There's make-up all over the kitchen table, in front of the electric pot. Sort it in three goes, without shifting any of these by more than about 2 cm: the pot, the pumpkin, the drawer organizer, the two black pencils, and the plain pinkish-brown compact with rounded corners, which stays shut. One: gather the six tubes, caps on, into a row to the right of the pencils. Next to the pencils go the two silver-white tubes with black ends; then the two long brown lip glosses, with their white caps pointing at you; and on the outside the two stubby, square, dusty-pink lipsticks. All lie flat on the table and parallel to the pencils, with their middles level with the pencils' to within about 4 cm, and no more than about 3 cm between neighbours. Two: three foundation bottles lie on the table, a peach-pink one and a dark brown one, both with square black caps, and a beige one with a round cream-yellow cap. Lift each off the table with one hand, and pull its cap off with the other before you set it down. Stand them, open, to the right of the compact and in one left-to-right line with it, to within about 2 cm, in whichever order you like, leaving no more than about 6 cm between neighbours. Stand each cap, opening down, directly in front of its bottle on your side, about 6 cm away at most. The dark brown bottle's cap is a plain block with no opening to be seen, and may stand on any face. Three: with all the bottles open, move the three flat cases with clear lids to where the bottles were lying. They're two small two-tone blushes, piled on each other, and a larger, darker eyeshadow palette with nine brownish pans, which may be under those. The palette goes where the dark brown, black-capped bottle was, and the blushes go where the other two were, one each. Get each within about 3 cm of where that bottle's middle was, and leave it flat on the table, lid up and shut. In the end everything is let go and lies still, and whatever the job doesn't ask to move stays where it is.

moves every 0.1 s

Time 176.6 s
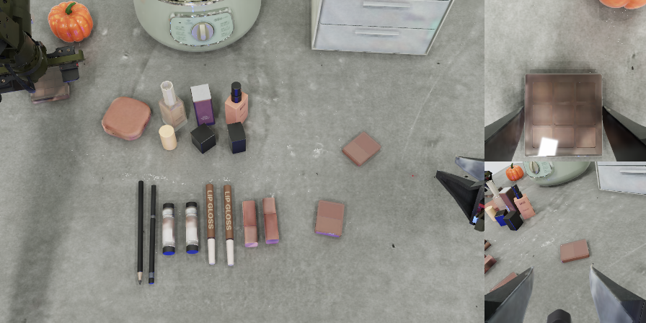C561 R572645329433539564574530560047 L410672387491593535597501522066

L500484499
L500475500
L500482500
L500491500
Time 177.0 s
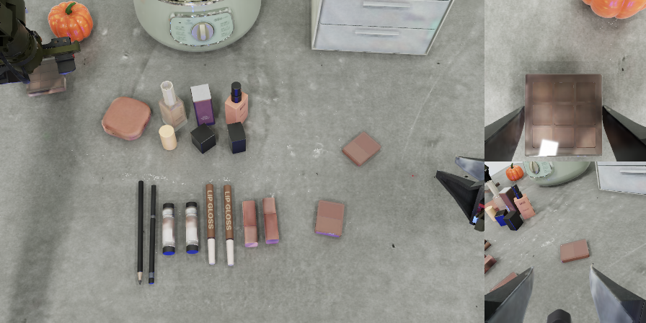C561 R572645329433539564574530560047 L410667387492594534598500522066

L500496500
L500496501
L500497501
L500497501
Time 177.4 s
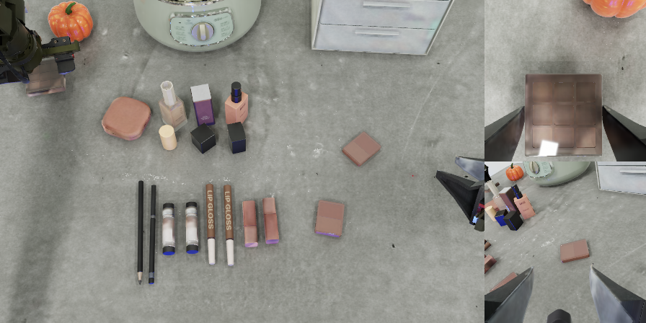C561 R572645329433539564574530560047 L410666387492594534598500522066

L500497501
hold
hold
L504498492501502500490
L509498484501503500490
